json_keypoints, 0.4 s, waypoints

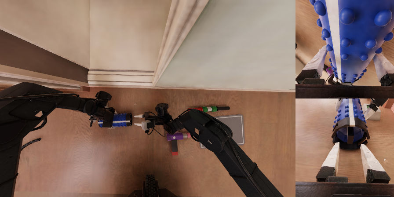R 206 81 54, -5 96 -26, 100 5 2, 38. L 206 214 49, -47 -20 -86, 87 3 -49, 76. Camera 357 7 605, -3 0 -100, -1 -100 0
{"right": {"points": [211.6, -35.2, 85.2, 177.1, 79.1, 53.8, 234.6, 82.2, 54.7]}, "left": {"points": [262.4, 238.1, 152.1, 247.3, 215.8, 25.7, 163.8, 212.6, 72.6]}}

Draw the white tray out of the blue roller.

{"right": {"points": [209.5, -27.0, 83.0, 176.9, 87.8, 52.3, 233.0, 90.5, 53.9]}, "left": {"points": [261.5, 237.1, 151.1, 228.7, 214.1, 34.6, 180.3, 212.3, 61.8]}}
